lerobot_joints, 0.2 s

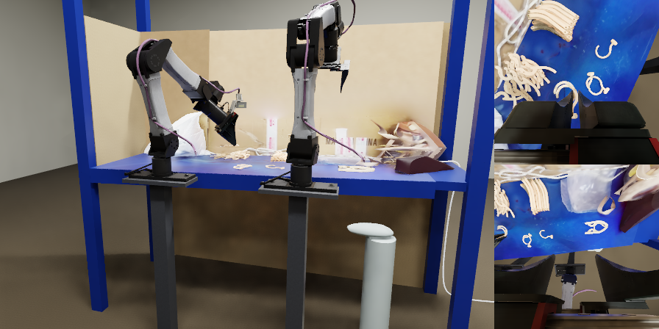R joints -11 87 109 -86 -4 -9, 279 -277 293, 45 -1 -89, -2 -100 0, 87. L joints -17 75 42 -18 31 31, 280 71 92, 37 -66 -66, -86 -51 2, 10. Camera -1009 -361 268, 94 28 -19, 28 -96 0
{"right_j1.pos": -11.3, "right_j2.pos": 86.6, "right_j3.pos": 109.2, "right_j4.pos": -86.4, "right_j5.pos": -4.3, "right_j6.pos": -8.9, "right_grip.pos": 100, "left_j1.pos": -16.8, "left_j2.pos": 74.9, "left_j3.pos": 42.5, "left_j4.pos": -17.9, "left_j5.pos": 31.5, "left_j6.pos": 31.2, "left_grip.pos": 11}

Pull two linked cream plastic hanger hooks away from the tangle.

{"right_j1.pos": -11.3, "right_j2.pos": 86.6, "right_j3.pos": 109.2, "right_j4.pos": -86.4, "right_j5.pos": -4.3, "right_j6.pos": -8.9, "right_grip.pos": 100, "left_j1.pos": -15.0, "left_j2.pos": 77.2, "left_j3.pos": 35.4, "left_j4.pos": -12.0, "left_j5.pos": 33.9, "left_j6.pos": 34.9, "left_grip.pos": 0}
